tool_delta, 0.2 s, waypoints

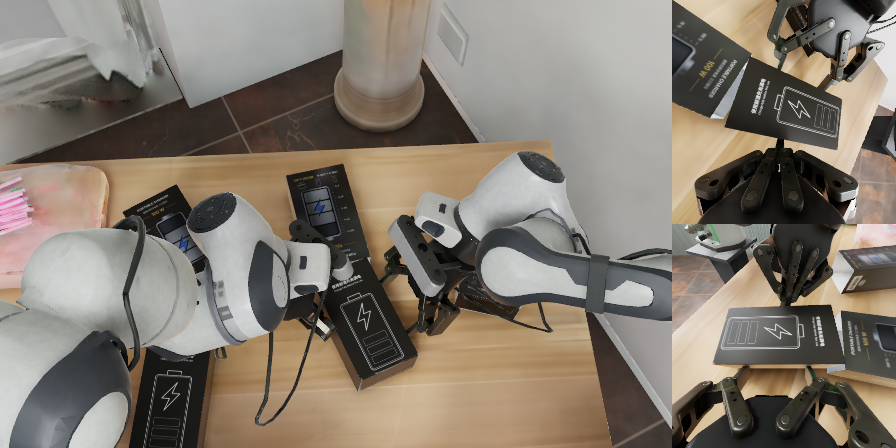R 91 1238 481, -53 81 -26, -43 1 90, 87. L -17 1225 441, 39 91 -12, 61 -36 -71, 0. Camera 1274, 0 89 46, 100 0 0

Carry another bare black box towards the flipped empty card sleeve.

R514510521502503500501 L530493505501504501501
